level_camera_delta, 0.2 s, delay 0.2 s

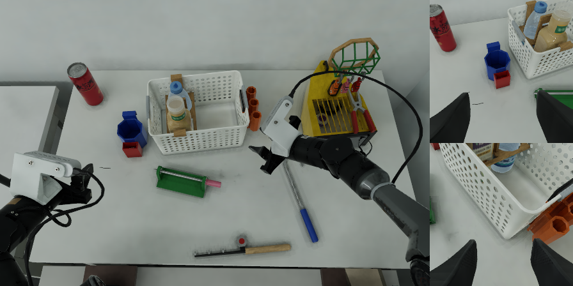R 92 702 352, -57 65 50, 54 -17 83, 45. L -291 586 240, 18 57 80, 97 1 -23, 56. Camera 854, -2 90 44, 100 3 0

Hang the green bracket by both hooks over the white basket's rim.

R452510480501490491501 L500500500500500500499
